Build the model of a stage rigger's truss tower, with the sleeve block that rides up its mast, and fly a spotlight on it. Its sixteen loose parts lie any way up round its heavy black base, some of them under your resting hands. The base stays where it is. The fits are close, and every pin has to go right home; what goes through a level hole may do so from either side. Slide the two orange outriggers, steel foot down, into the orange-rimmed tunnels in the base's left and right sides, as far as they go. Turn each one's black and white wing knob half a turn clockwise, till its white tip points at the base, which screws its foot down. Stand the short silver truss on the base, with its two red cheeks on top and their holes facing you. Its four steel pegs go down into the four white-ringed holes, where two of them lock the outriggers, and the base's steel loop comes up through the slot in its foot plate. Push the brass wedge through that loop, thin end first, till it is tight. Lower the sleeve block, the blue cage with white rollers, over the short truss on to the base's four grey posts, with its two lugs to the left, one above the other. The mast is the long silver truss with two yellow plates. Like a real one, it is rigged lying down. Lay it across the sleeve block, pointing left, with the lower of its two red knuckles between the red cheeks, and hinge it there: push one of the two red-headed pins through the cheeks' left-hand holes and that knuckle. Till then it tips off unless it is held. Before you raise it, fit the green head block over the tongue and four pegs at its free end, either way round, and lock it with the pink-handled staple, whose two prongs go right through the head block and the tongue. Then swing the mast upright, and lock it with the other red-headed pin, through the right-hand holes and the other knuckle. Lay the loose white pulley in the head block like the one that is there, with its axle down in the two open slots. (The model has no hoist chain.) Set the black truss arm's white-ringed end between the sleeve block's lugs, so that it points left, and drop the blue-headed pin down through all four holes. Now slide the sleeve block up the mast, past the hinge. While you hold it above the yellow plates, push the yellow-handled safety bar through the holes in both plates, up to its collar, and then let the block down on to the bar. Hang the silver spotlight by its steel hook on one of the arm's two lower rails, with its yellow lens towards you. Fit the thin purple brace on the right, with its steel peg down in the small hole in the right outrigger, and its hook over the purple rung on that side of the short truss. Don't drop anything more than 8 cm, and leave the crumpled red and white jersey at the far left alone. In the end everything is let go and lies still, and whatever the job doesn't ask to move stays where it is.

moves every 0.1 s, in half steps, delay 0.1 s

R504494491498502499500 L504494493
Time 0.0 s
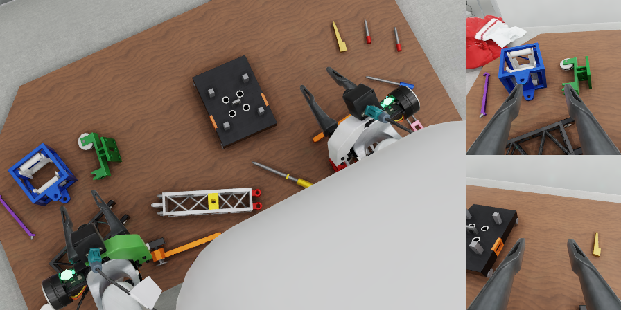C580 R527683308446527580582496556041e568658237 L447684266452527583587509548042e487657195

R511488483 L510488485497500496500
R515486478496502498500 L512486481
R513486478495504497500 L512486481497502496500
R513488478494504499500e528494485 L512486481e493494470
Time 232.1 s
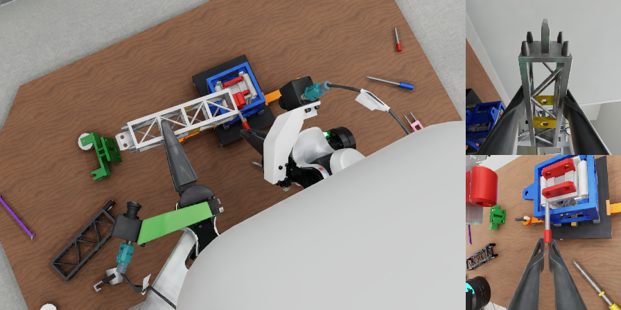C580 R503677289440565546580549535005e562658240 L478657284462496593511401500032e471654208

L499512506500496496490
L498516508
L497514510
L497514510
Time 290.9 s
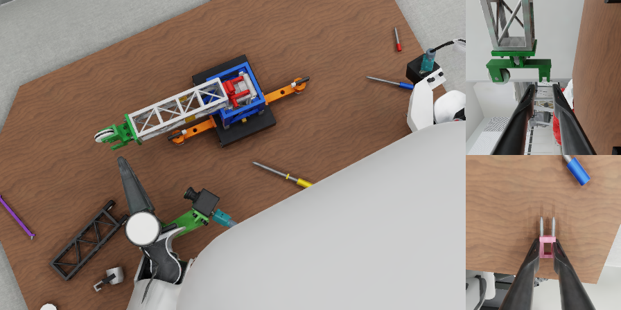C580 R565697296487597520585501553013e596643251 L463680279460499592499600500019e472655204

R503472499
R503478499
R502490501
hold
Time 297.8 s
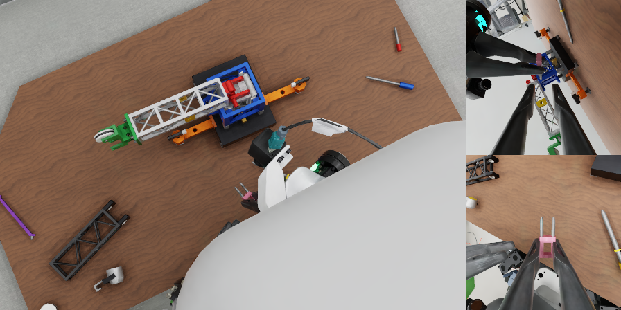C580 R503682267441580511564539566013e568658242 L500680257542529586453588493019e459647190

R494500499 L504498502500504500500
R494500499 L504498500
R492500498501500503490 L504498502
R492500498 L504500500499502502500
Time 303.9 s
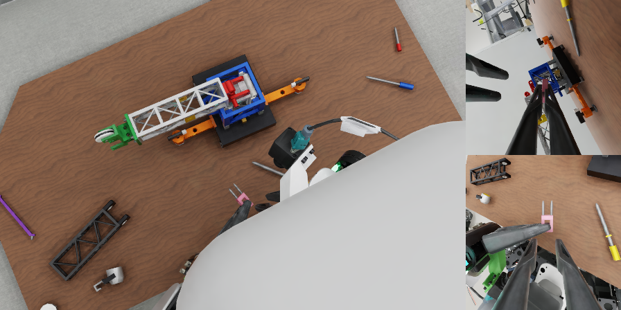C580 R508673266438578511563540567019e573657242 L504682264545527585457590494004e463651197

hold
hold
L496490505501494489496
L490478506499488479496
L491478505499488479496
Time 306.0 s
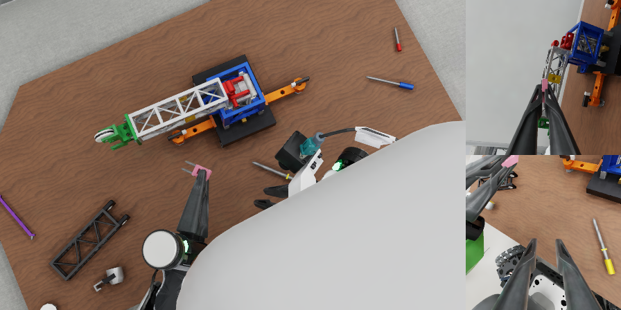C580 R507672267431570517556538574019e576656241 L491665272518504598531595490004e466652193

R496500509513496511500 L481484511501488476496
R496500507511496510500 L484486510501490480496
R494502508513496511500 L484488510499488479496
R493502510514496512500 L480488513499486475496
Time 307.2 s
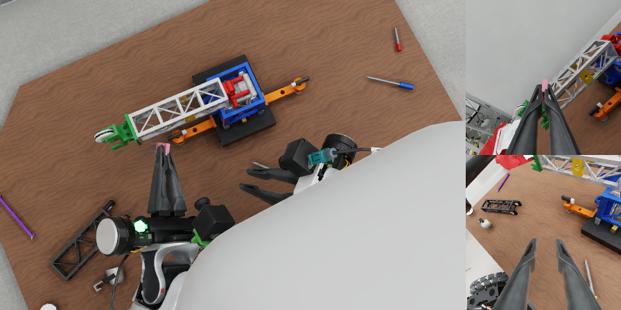C580 R502673273415545527542527586019e577656242 L479658279491502600574567505004e471654195

R482504514516496512500 L478496514500484473496
R488502510511498510500 L484496510501490480496
R488502510511496510500 L487498509501490480496
R483504512514496513500 L481500511499486475496
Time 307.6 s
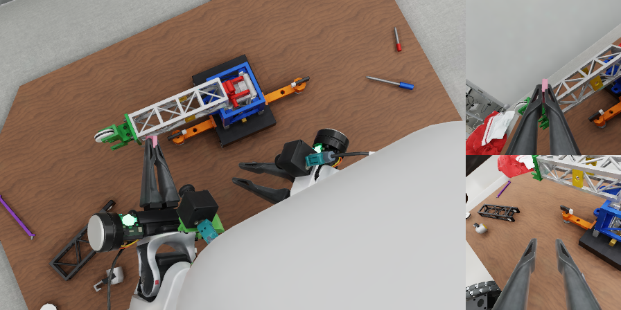C580 R500674275412537529538522590019e576656243 L475657281483504598583555512004e473655197

R487502509511496510500 L486498511498488481496
R488502507511496510500 L487500509500488482496
R486504511513496511500 L484502510501488476496
R486504511511496510500 L485502508500490478496
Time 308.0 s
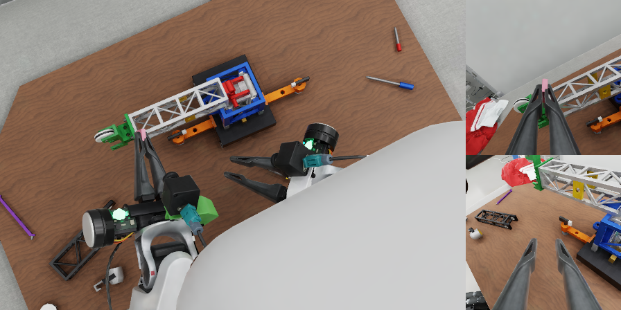C580 R497675277408527529534517592019e574657245 L472658283475508596589541520004e476656199

R487500509511496510500 L488502507500490482496
R488500507511498510500 L488504507500488482496
R488502507509498509500 L489504508499490484496
R488502505508496506500 L490504506498492486496
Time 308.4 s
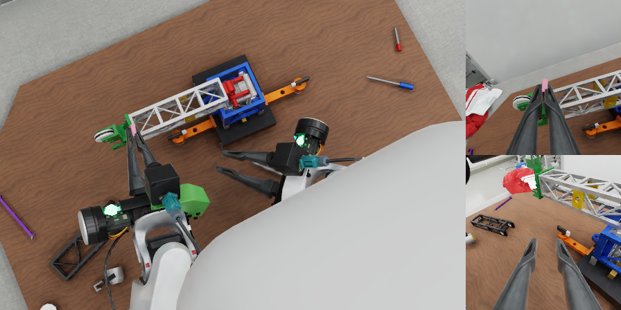C580 R495675279406519529532512594019e571657247 L469658284469512594592528527004e478657201

R488500505508496506500 L491504505500492487496
R490498506507498508500 L494504504500492487496
R490500506505498507500 L496504505499494488496
R491500505506498505500 L494504504501494489496
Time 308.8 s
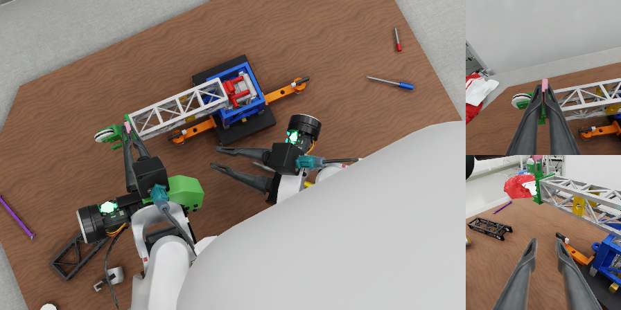C580 R493676280405513528529508595019e569657248 L467659285465516592593519532004e480657203

R492498503506498505500 L494504504501494489496
R492500503505498504500 L496504505500496491496
R495500502 L496502503500498496496
R495498502503498504500 L497502501500496496496
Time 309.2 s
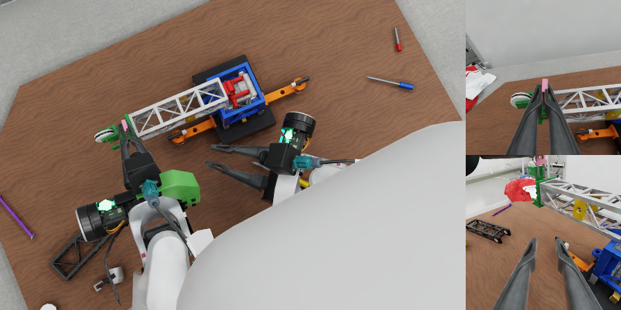C580 R491676280404509528528506596019e567657249 L466660286463518591593513535004e481657204

R494498504505498504500 L496504503499496493496
R494498504505498504500 L496506503500496491496
R494498504505498504500 L496504503500496491496
R494500504505498504500 L498504504499496493496e491498505
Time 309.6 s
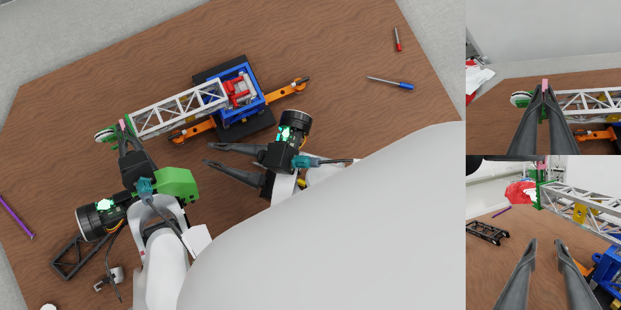C580 R490676281404506527527504596019e565657250 L465661286461520590592508538004e481657205

R495500502505498504500 L496504503499496493496e491498505
R493498501505498504500 L497504501501496494496
R492498503 L497504501499496493496
R494498504505498504500 L496506503499496493496
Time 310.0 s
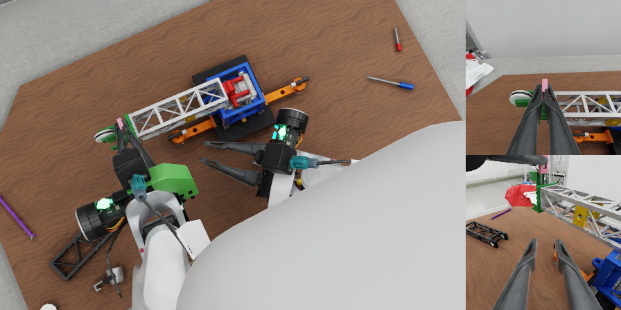C580 R489676281404503526526501596019e564657251 L465661286460522589591503541004e481657206

R496498503 L498502504
L500500500
hold
hold
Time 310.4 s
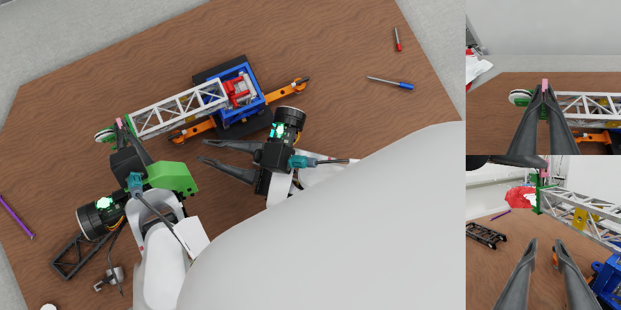C580 R489676282403501526526500597019e563656252 L464662287459524588591500542004e481657206

hold
hold
hold
L500502500498502499509
L500506500496504498500
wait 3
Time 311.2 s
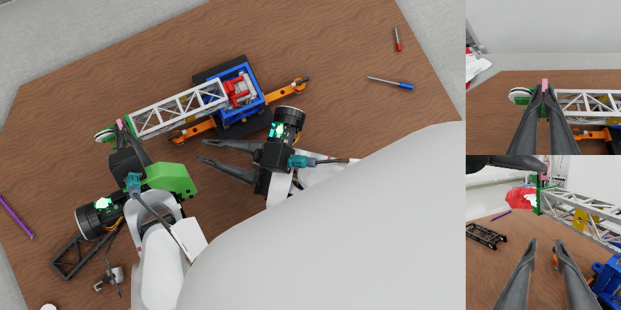C580 R489676282403501525525500597019e563656252 L464663287460525588591500541005e481657206

hold
L500504500
L500504500
L500504500
hold
L502504501
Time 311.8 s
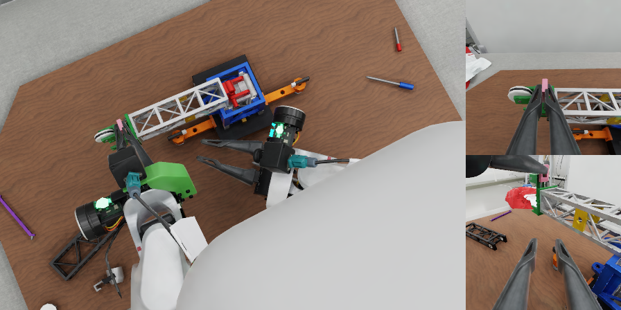C580 R489676282403501525525500597019e563656252 L464663287460525588591500541005e481657206

L502504501
L502504501
L502506501
L502506501
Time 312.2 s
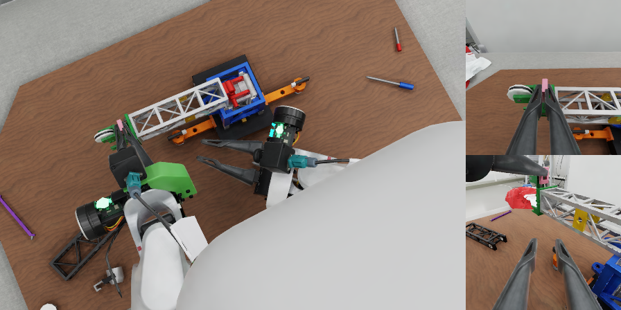C580 R489676282403501525525500597019e563656252 L464664287460525588591501541005e481657206

L502504501
hold
hold
hold
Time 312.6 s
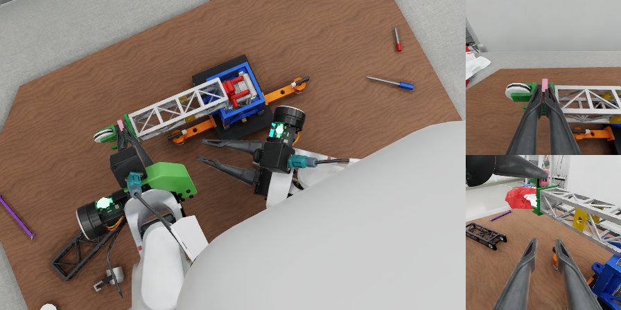C580 R489676282403501525525500597019e563656252 L464665287460525588591501541005e481657206

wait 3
L501500498500500500514
L501500498500500500505
hold
hold
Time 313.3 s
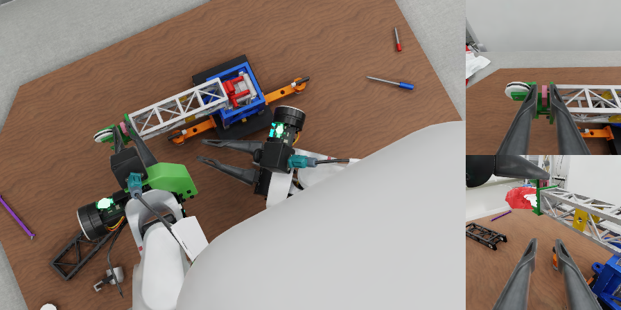C580 R489676282403501525525500597019e563656252 L465665287460525588591500541012e481657206

hold
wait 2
L499494497
L500488496
L501492498500500500490
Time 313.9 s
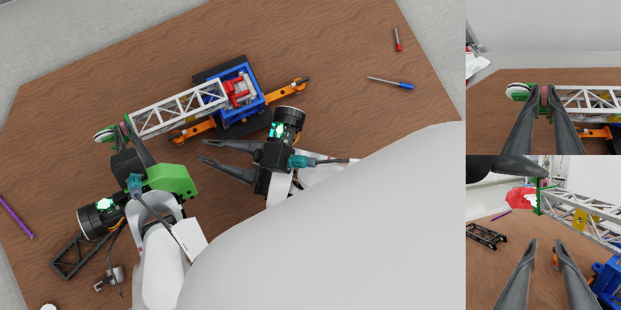C580 R489676282403501525525500597019e563656252 L465664286461525588591500541010e481657206

L500498500500500500490
hold
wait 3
L498504499
L500510500
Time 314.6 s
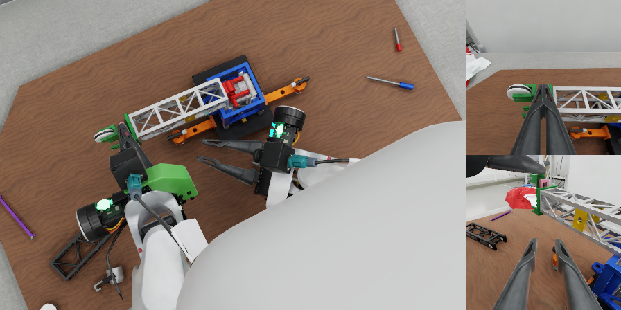C580 R489676282403501525525500597019e563656252 L465663286461525588591500540000e481657205

L500514500
L500516500
L502512501
L502508501
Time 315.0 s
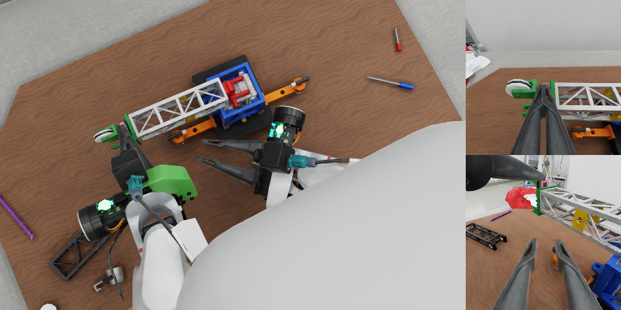C580 R489676282403501525525500597019e563656252 L465666286460525588591501541000e481657205

L500506500
L500506500
L500506500
L503504499
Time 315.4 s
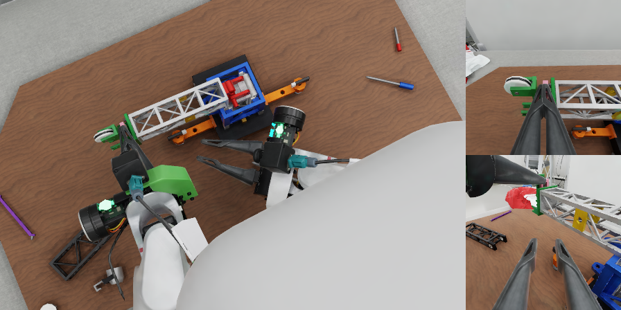C580 R489676282403501525525500597019e563656252 L464667286460525588591501541000e482657205

L503494499
L502484501
L502488496502500501520
L502494492502500501520
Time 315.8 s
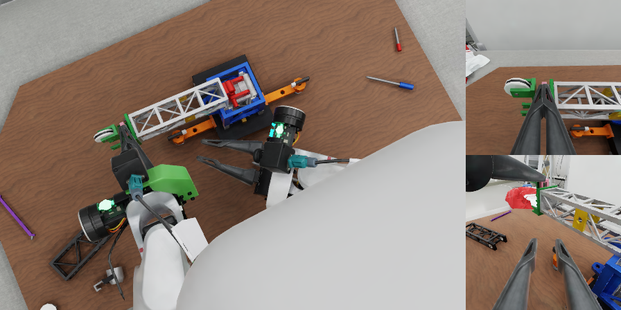C580 R489676282403501525525500597019e563656252 L465665286461525588591500541003e482657205

L505498489500500500514
L504498491
L504498491
L504498493
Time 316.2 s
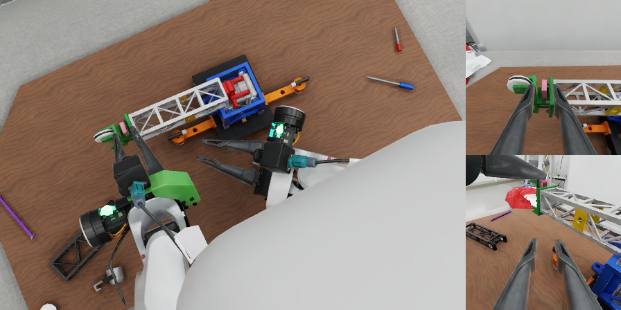C580 R489676282403501525525500597019e563656252 L466664284461525589591500541019e482657204

L503500495
L503500495
L504498493
L504498493
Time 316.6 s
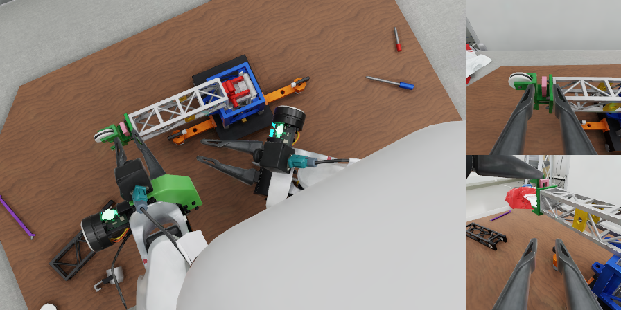C580 R489676282403501525525500597019e563656252 L466664283461525589591500541019e482657202

L501500494
L501500494
L503498495
L504498493
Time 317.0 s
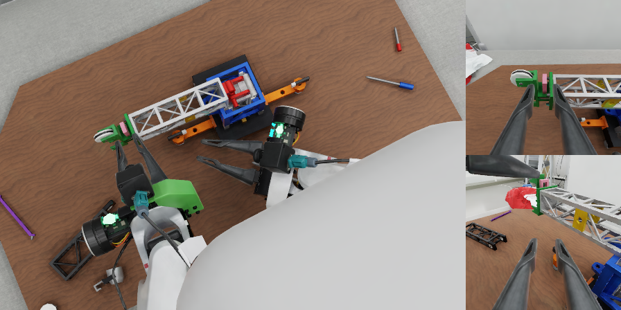C580 R489676282403501525525500597019e563656252 L466664282461525589591500541019e482658201

L504498493
L503500495
L503500495
hold
